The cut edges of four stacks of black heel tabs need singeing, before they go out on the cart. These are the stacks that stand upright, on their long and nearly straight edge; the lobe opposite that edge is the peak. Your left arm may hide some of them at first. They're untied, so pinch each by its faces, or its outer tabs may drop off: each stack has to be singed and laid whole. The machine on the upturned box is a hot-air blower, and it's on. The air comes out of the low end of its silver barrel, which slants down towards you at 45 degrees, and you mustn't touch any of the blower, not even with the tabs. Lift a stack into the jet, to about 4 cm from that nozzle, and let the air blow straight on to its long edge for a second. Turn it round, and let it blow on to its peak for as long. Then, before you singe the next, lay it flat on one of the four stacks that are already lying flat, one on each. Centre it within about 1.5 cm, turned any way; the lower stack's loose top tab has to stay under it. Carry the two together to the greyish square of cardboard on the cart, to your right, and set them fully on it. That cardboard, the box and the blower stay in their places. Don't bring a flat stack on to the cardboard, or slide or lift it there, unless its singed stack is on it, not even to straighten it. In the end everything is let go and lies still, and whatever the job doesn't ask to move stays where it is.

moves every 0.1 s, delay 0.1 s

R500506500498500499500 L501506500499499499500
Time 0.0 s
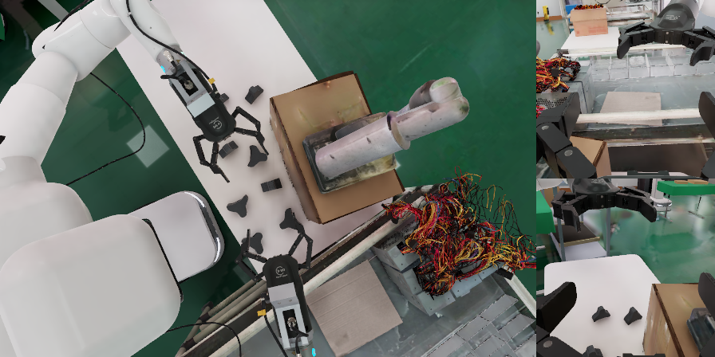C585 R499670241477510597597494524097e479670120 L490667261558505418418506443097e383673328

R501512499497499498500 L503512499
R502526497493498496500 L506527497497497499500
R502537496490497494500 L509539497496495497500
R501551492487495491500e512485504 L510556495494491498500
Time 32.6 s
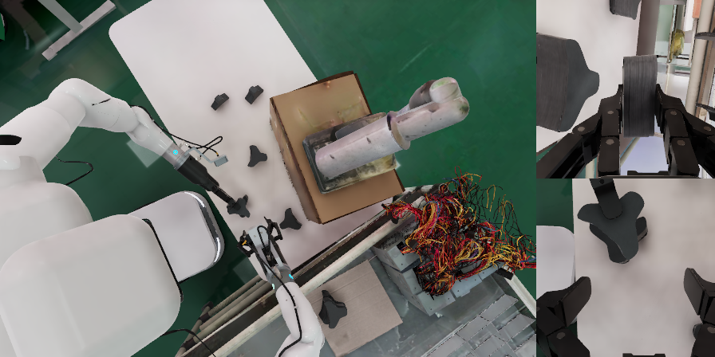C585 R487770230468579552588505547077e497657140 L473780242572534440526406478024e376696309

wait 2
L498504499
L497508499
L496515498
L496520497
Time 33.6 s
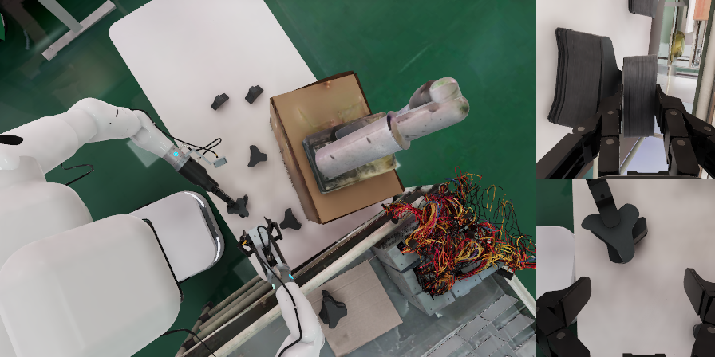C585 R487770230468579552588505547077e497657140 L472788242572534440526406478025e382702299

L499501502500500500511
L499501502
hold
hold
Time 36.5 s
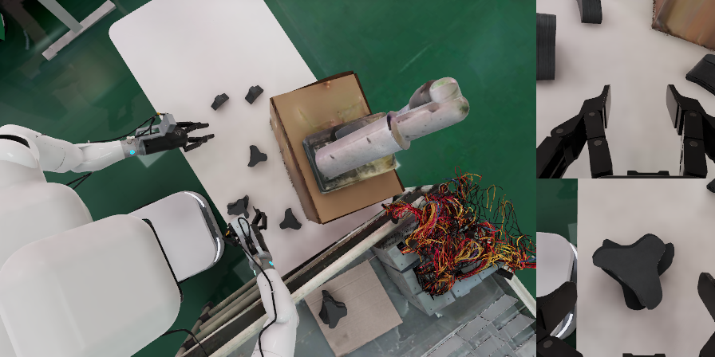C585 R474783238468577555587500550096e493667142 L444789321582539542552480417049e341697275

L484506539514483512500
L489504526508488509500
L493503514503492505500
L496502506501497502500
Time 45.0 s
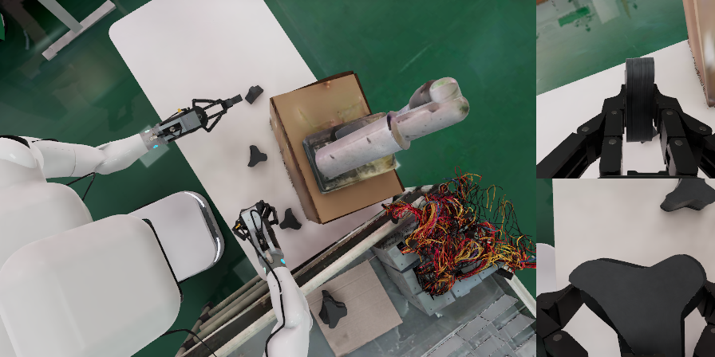C585 R490763240474578557591500542082e497654140 L470757328588516544535540415020e344699276

R552452466501511500490e491477466 L532442468526519495490
R552454464500513500490 L532443466527518494490
R552454466501514500490 L531444465527518494490
R554455467501516500490 L531444464528518493490
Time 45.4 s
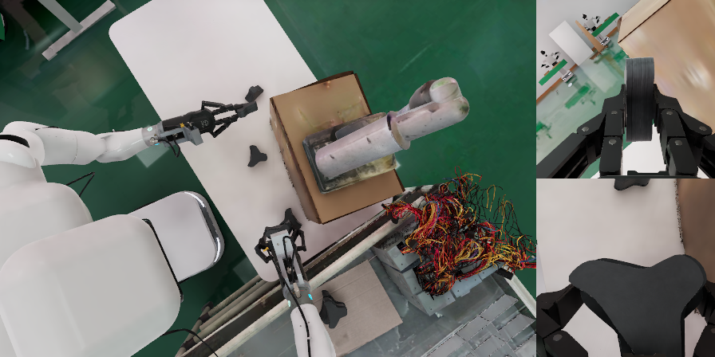C585 R511746226484578561597499526082e494644128 L482734314598497522518568429020e347698285

R556456468501518500490 L532444464529517491490
R558458470501519500490 L532446462530517490490e523501524
R559462470501521500490 L531447460531516490490
R561469469501522500490 L530449460533515489490
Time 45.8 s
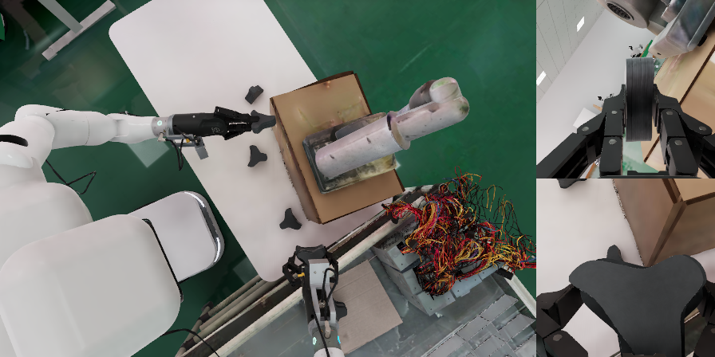C585 R535730212502578563600500497082e490637121 L496713299598481493515591461019e356697296

R563477465500522499490 L530450457533516488490
R564487463500523499490 L530453455535515487490
R564493463501523500490 L529455454537514486490
R558513463501521500490 L526458453538514485490
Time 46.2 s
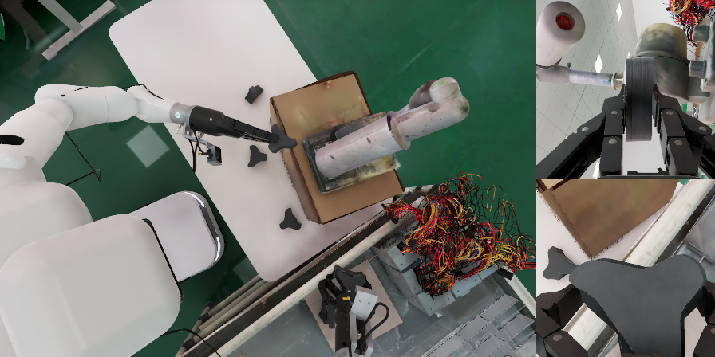C585 R562724195523578559593499464082e489636119 L508693280589475461529596504019e371694308

R552529469501519500490e508522512 L524460454538513484490
R530548483500511501490 L519468462532510485490
R512559497500504501490 L514475469527508487490
R499552506 L508486480518506492490
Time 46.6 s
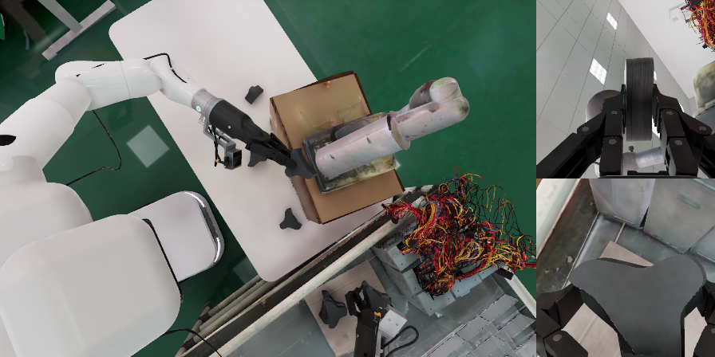C585 R577742184534578553586498448082e491644124 L516680264576481438551576540019e386688317

R499539508 L505490489512503494490
R500522509 L502498494506502498490e506499500
R498513509 L500499498
R500503509
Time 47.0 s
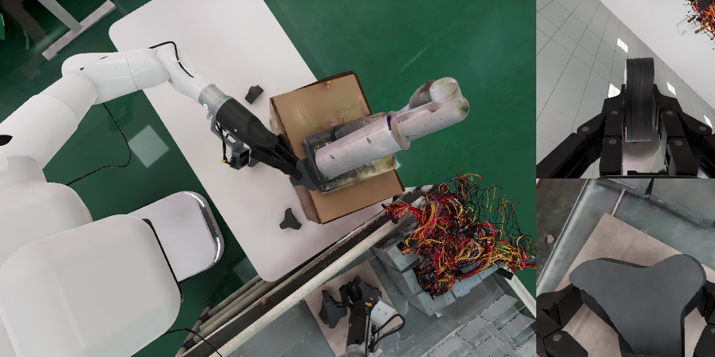C585 R576754185533578553585499448082e493652129 L518677261573485434556569546019e390685320

R500500507
R500498507
R500498507
R500498507
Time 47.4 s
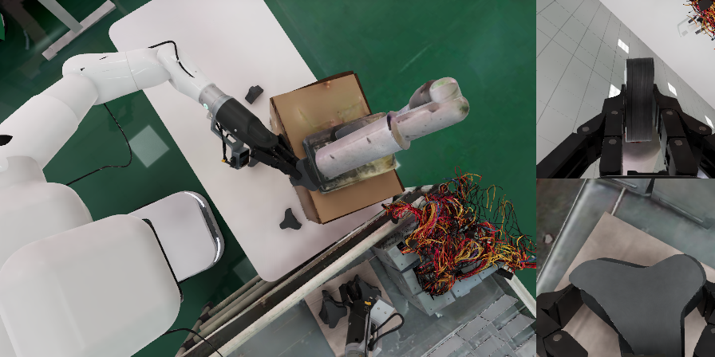C585 R576755185533578553585499448082e493653129 L518677261573485434556569546019e391685319

R500498507
R499498505
R500499503
hold
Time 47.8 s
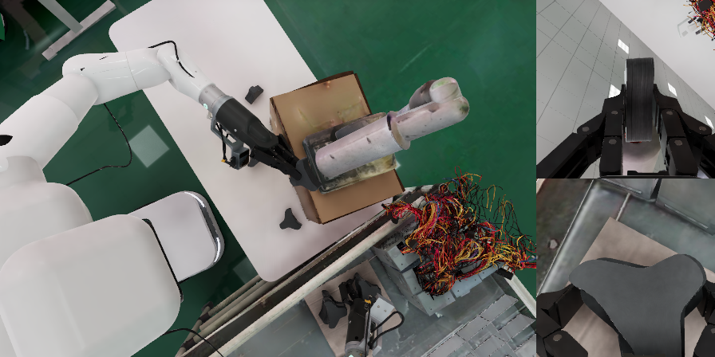C585 R576754186533578554586500448082e493653130 L518677261573485434556569546019e391685319

hold
hold
hold
hold
R499499501501500500515
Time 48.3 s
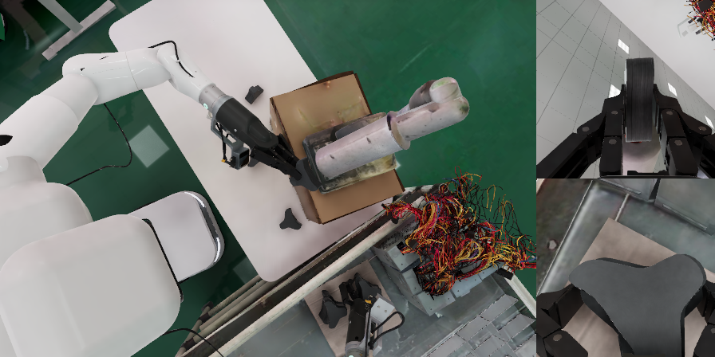C585 R576754186533578554585500448082e493653130 L518677261573485434556569546019e391685319

R499499501501500499515 L500501500
R499500499500500500513 L501501499497501504490
R500501496 L502502498495503508490
R500498497 L504503498489506517490
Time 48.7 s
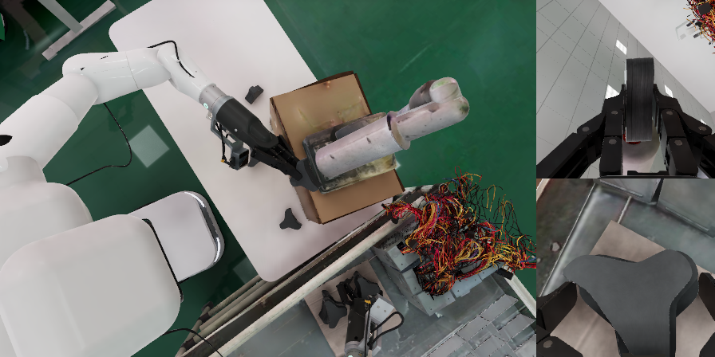C585 R576754186533577554585500448096e493653128 L518677260573486433552575541019e392683321

R497496497 L506504497483508525490
R494487490 L506504496480509533490
R492479482 L506505495477510539490
R482464482500498498500 L505503497478507541490
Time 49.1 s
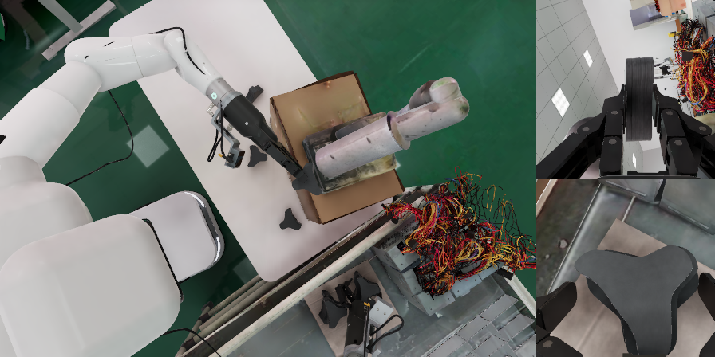C585 R574749184533577555586500448096e490649123 L521679259567498426511599508019e399673326

R471455486501494498500 L504504495479506543490
R462458505502488496500 L503504497481503544490
R455466524503485496500 L502504497482501545490
R450476540504482497500 L500503497483498546490e521467502
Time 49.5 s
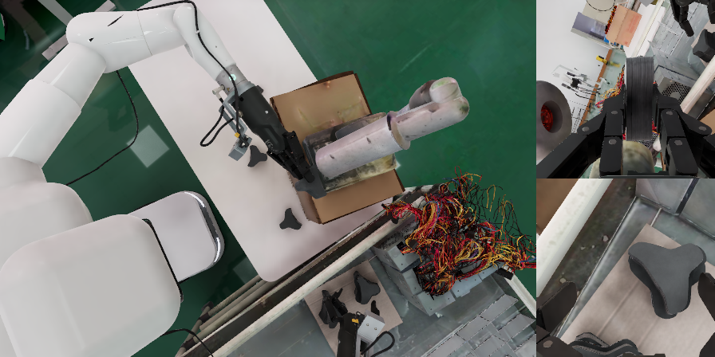C585 R558733188526574562593499462096e483642112 L522681258558516420446581477019e410658330

R452483544505482497500 L500503497485495546490e523466499
R450494547505484500500 L498502498486492547490
R448503547504486502500 L497500500487489548490
R449518545503490505500 L495499502489485547490
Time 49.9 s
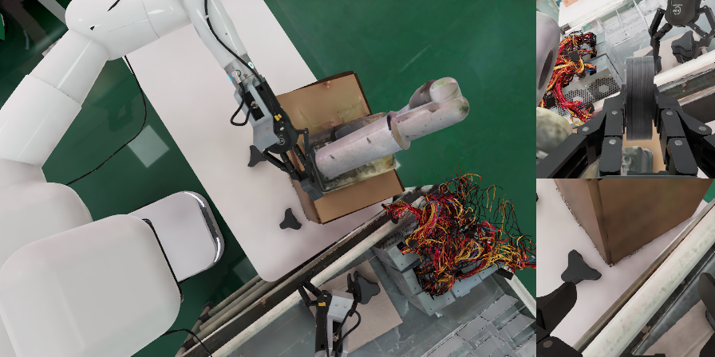C585 R538729206512570571599499485096e482642111 L522681257550535421413521455019e418642329

R449529543503493508500 L494498502491483547490
R452540539502496510500e508524514 L492497504493479546490
R456543539501498510500e509528517 L492496504495477544490
R460546542501499508500 L491496505497478537490
